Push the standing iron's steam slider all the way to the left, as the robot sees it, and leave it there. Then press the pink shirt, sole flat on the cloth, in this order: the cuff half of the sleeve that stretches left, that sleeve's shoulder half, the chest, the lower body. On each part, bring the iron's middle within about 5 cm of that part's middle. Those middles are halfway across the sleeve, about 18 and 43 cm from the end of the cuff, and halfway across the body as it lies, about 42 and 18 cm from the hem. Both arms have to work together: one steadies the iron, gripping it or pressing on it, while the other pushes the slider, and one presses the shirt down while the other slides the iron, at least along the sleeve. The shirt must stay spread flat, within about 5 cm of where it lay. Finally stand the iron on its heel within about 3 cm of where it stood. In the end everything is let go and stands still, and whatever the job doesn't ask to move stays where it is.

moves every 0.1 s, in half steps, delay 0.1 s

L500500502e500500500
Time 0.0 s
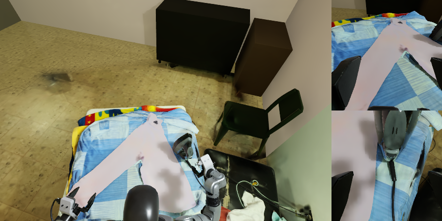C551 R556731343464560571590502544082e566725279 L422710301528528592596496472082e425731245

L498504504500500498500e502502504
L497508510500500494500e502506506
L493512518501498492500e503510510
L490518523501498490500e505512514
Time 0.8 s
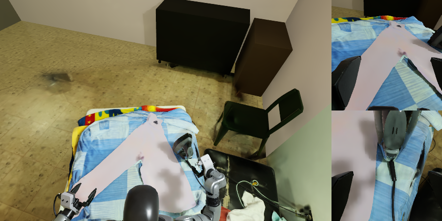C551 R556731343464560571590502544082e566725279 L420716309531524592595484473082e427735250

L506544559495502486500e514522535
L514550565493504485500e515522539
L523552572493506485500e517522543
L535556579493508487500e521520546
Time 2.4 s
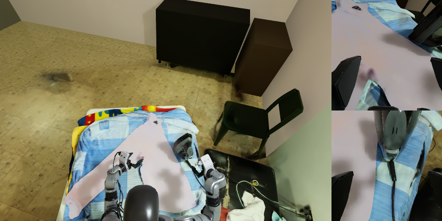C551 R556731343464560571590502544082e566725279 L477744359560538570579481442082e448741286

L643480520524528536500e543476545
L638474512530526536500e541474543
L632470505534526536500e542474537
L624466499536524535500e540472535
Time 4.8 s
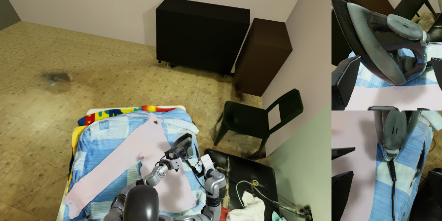C551 R556731343464560571590502544082e565725279 L534731356564533569541562433082e467727301

hold
hold
R497508508512502505460 L504504504500500502460
R495516518521504510460 L507506509500500502460
R499512520526506508466 L509506509500500500460
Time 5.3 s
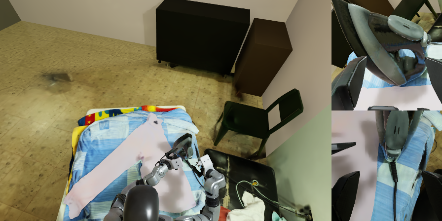C551 R555733344461555574590505544048e563728278 L534731357564533569541562433048e468727301

R501506520530506504485 L509508509500500500460
R503510518532506506495 L509506511500500500464
R501510516530504506500e467532478 L509504511500500500481
R503508514528504504500e471524480 L507506511
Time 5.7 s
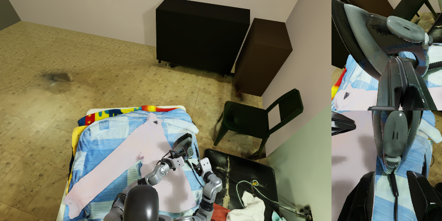C551 R555736347463540583592502540034e555736275 L536732359564533569540562433000e469726301

R497508512526502506500 L507506509
R495510512524504508500 L507504509
R499506508520502505500 L508504507
R498506506518502505500 L506504506
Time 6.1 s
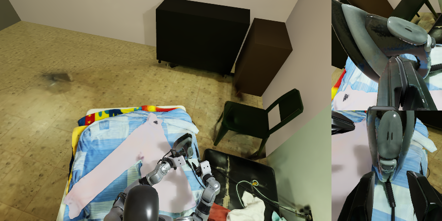C551 R555739349463528589593502538034e550740272 L537733360564533569540562433000e471725302

R498506506518502505500 L506504506
R496508506518502505500 L506502506
R496506504516500505500 L506504504
R496504504514500503500 L506504504
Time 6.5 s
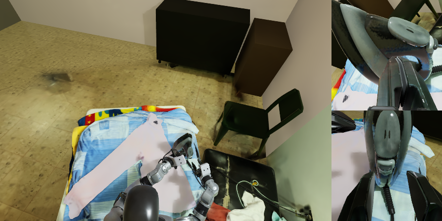C551 R555741350464519592593501536034e546742271 L538733361564533569540562433000e472724302

R494504504514500503500 L506502504
R494502502512500503500 L504502502
R494502502510500503500 L504502502
R496500502510500503500 L504502500
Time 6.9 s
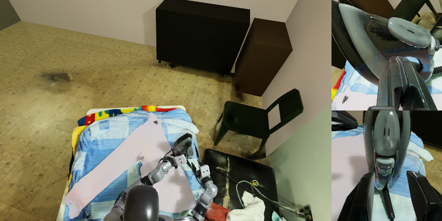C551 R555742350465513593594500535034e544742270 L538734362564533569541562433000e473724302

R494502502510500505500 L504502502
R494502502510498505500 L504502502
R494502502512498505500 L504502502
R494502502512500503500 L504502502
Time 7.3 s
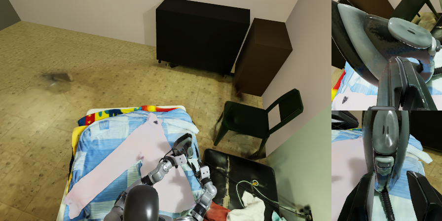C551 R556744350466508594594501534034e543743270 L539734362564533569541562433000e473723302

R492502501512500503500 L506502502
R494500504512500503500 L506502502
R494500504512500505500 L504502502
R494498504512498505500 L504502502
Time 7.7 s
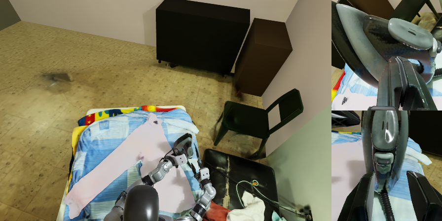C551 R556745350467503594594501533033e542743270 L539734363564533569541562433000e474723302

R492496501508498503500
R492494501
R492490501
R492492501
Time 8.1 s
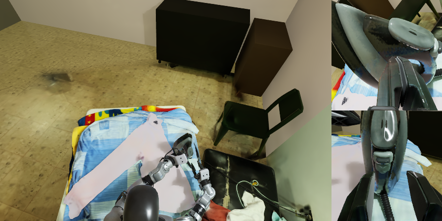C551 R556746350467501594594501533034e541743270 L540734363564533569541562433000e474723302

R492492501
R494492502
R494494502
R496496502
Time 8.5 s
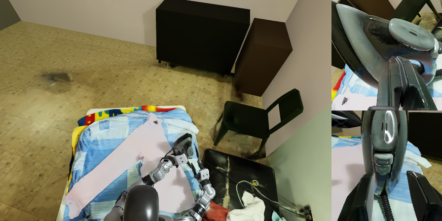C551 R555745350467499594594501533034e541743270 L540734363564533569541562433000e475722302

hold
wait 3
L502500500
L504500502
L506502504
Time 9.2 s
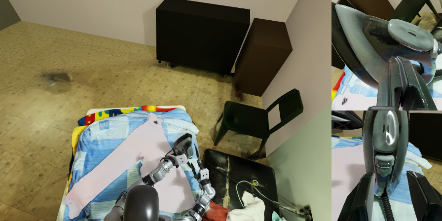C551 R555745350467499594594501533034e541743271 L540734363564533569540562433000e475722302

L504504506
L504504506
L504502506
L504502506
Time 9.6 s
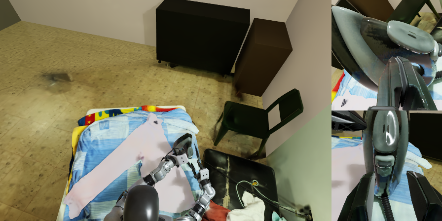C551 R555745350467499594594501533034e541743271 L541735364564533569540562433000e476721302

L504502506
L504502506
L504502506
L502504506
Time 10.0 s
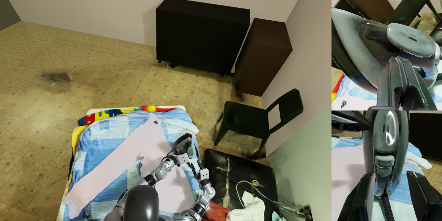C551 R555745350467499594594501533033e541743271 L542735365564533569540562433000e478720302

L504504506
L504504506
L504504506
L500502504
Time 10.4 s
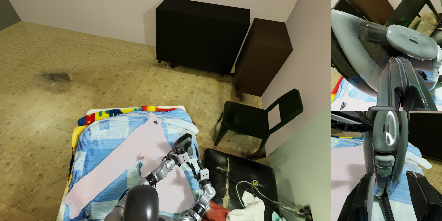C551 R555745350467499594594501534034e541743271 L543735365564532569540562433000e479719302

L498502504
L500500500
hold
hold
hold
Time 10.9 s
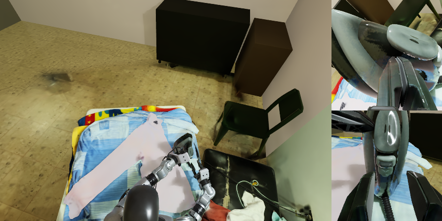C551 R555745350467499594594501534034e541743271 L544735366564532569541562433000e480718302

R497500508
R493500514
R493504518
R497508512
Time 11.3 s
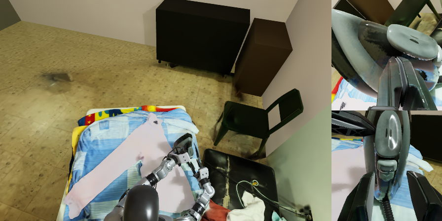C551 R554744352466498594594501534034e541743272 L544735366564533569541562433000e480718302

R497508512
R497506512
R495506514
R497506512
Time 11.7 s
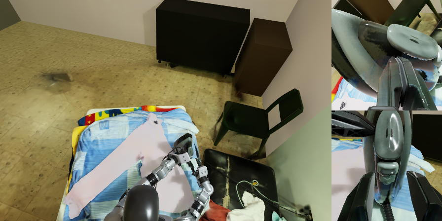C551 R553744354466498594594501534034e541743273 L544735366564533569541562433000e480718302

R499504510
R499504510
R499504510
R497506510
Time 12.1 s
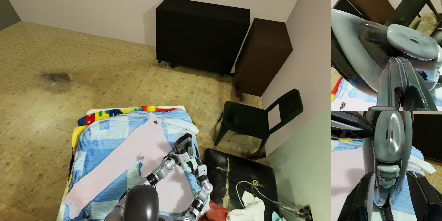C551 R552744356466498594594501534033e541743275 L544735366564533569541562433000e480718302

R500504506
R500504504
R502504502
R498504500 L502502502
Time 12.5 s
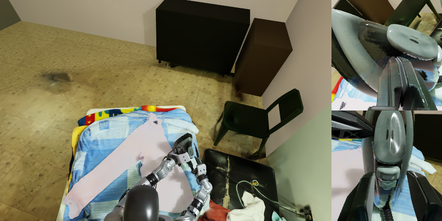C551 R552744357466498594594501534033e541743275 L544735366564533569541562433000e480718302

R496504500
R494502498
R492504497
R494506498 L500502502
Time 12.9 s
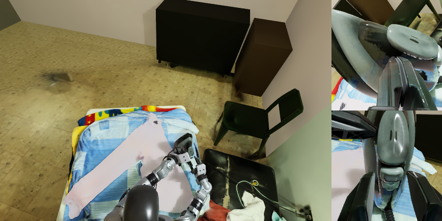C551 R551744356466498594594501534033e540743275 L544735366565532569541562433000e481718302

R494506498 L500504502
R496506496 L500504502
R494504496 L500504502
R494504498 L500504502
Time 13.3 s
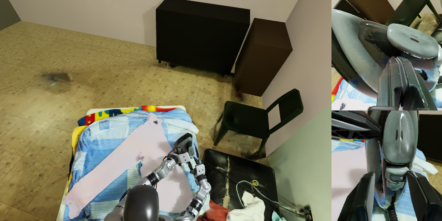C551 R550744356466498594594501534033e539743274 L544735366564533570541562433000e481717302

R494504498
R494506498
R496506498
R498506498
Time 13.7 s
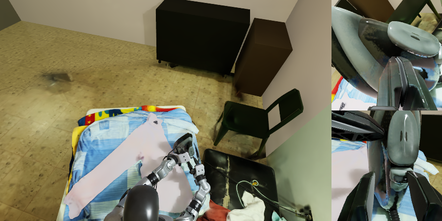C551 R549744356466498594594501534033e539743274 L544736366564532569541562433000e481717302

R500506498
R500508498
R500506498
R500506498
R500506500
R498504500
hold
R506502502
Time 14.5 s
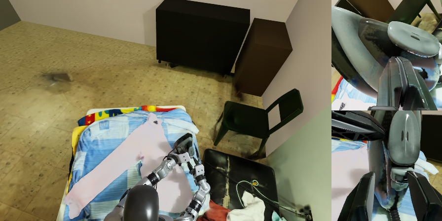C551 R549744356467498594594501533033e539743274 L544736366564532569541562433000e481717301

R514502505
R514502505
R516504505
R516506503
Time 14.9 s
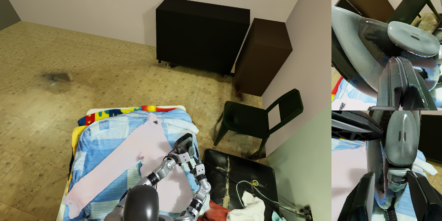C551 R550744356465498594594499535033e540743275 L544736366564533569541562433000e481717301

R518506503
R514510505
R510512505
R508514505
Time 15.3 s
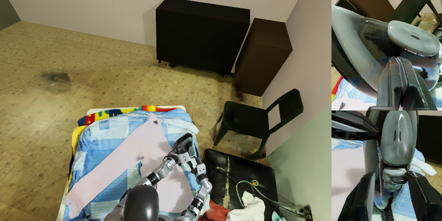C551 R552744357465498594594498535033e541742276 L544736366564533569541562433000e481717301

R506516504496502504500
R504518504496502504500
R504518504496502506500
R504516502494504506500
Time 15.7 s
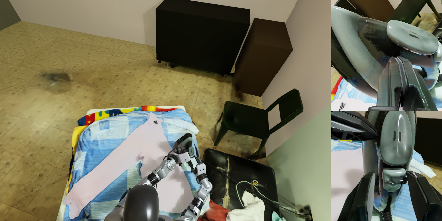C551 R552744358465495594594497535033e542742276 L544736366564533569541562433000e481717301

R504514500494502506500
R500514498494502504500
R496512498494500504500
R494496498
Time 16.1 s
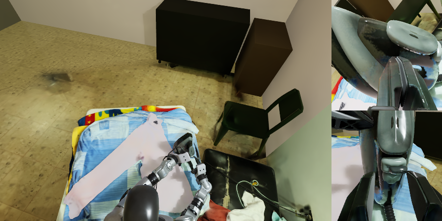C551 R552748357466500594594502534033e541742276 L544736366564533569541562433000e481717301

R494492500
R494492500
R496492500
R496492500
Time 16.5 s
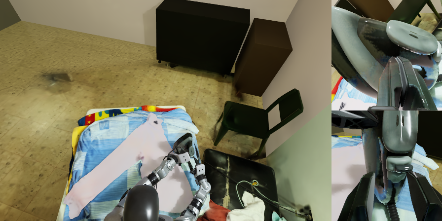C551 R551748357466500594594502534033e540743276 L544736366564533569541562433000e481717301

R496492500
R496492500 L502500500
R496492500
R496492500
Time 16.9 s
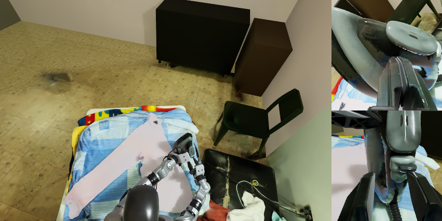C551 R550748357466500594594502534033e540743275 L544736366564533569541562433000e481717301

R496492500
R496492500
R498492502
R500492502
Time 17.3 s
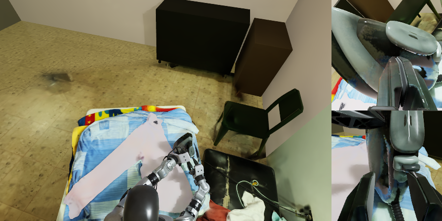C551 R549748356466500594594502534033e539743274 L544736366564533569541562433000e482717301

R500492502
R500492502
R500492502
R500492502
R502492502
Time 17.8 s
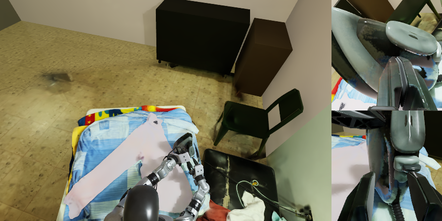C551 R549748356466500594594502534033e539743274 L544736366564533569541562433000e482717301

R502494502
R500494500
R500494500
R502494502
R500496502
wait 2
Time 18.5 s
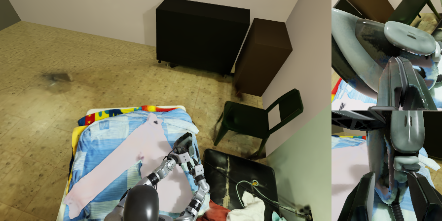C551 R549747356466500594594501534033e539743274 L544736366564533569541562433000e482717301

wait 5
R502504498
R502506496
R503508492
R503510488
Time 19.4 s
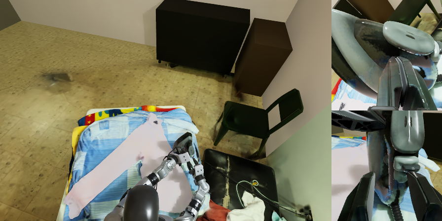C551 R549747356466499594594501534033e539743274 L544736366564533569541562433000e482717301

R505510482
R505508480
R513504481498500502511
R517506483496500502511
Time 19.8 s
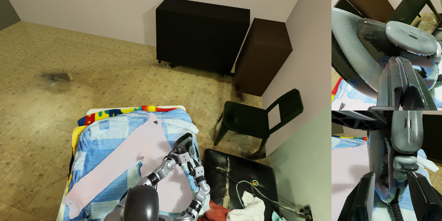C551 R550747354466497594594499534038e539743273 L544736366564533569541562433000e482717301

R517508485496500502505
R517508489
R519508491
R519510493494502504500
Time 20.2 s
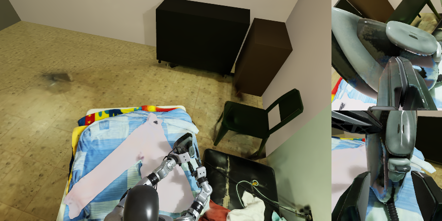C551 R553745353466497594594498534043e541743273 L544736366564533569541562433000e482717301

R518510495494502504500
R512512495494502504500
R508514495494500504500
R504514494494500504500
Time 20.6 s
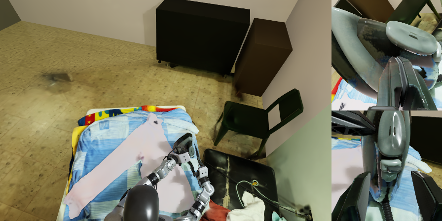C551 R555745353466497594594498534043e542743273 L544736366564533569541562433000e482717301

R502516494494500504500
R502514494494502504500
R502514494494500504500
R502512494
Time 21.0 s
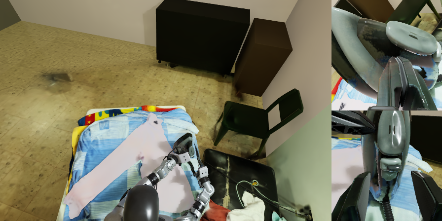C551 R555746353466498594594500534043e542743273 L544736366564533569541562433000e482717301

R500508496
R502506498
hold
hold
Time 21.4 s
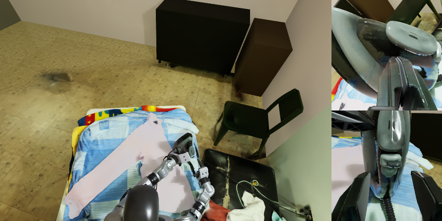C551 R555747353466499594594501534043e542743273 L544736366564533569541562433000e482717301

hold
hold
R499500510500496498500 L500502502
R499500518500492498500 L502502502
R498500522502490498500
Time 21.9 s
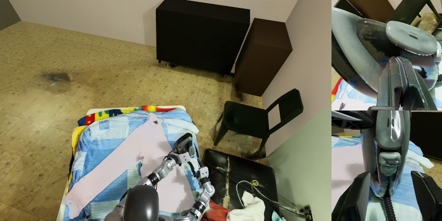C551 R555747354465499593593501535043e543742274 L544736366564533569541562433000e482716301

R492502522500494500500 L502502502
R491500519 L500500504
R491498517 L500502504
R491500517 L500502504
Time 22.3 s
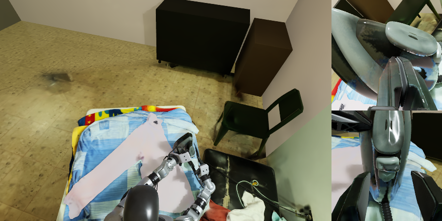C551 R555747357462499593593502538043e545741277 L545736367565532569540562433000e483715301

R493500518 L500502504
R493498514 L498502504
R495498508 L498502504
R496496506 L496502504
